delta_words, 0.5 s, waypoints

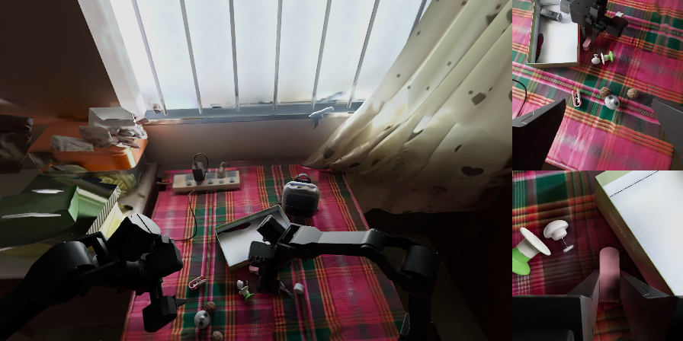R 6 814 375, -50 87 6, 12 0 99, 14. L -176 598 248, 47 85 23, 38 4 -92, 86. Camera 830, 0 71 71, 100 0 0

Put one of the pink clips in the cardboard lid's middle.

R left 1 up 68 away 12 tipaway 0 close 7 L right 0
